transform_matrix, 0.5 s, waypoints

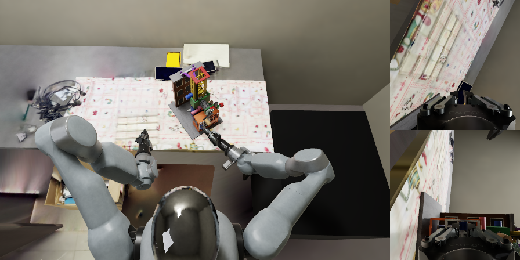R 545 -66 84, 69 72 1, -1 0 100, 14. L 493 209 170, 87 10 -48, 40 44 81, 12. Camera -1 -19 1221, 43 -1 -90, -2 -100 0
right matrix: -0.720 -0.009 0.693 0.545 0.693 -0.004 0.720 -0.066 -0.003 1.000 0.009 0.084; gripper: 0.014
left matrix: -0.287 0.395 0.873 0.493 0.895 0.435 0.097 0.209 -0.341 0.809 -0.478 0.170; gripper: 0.012

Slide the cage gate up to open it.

right matrix: -0.721 -0.011 0.693 0.545 0.693 -0.004 0.721 -0.066 -0.005 1.000 0.011 0.106; gripper: 0.000
left matrix: -0.287 0.395 0.873 0.493 0.895 0.436 0.097 0.208 -0.342 0.809 -0.479 0.170
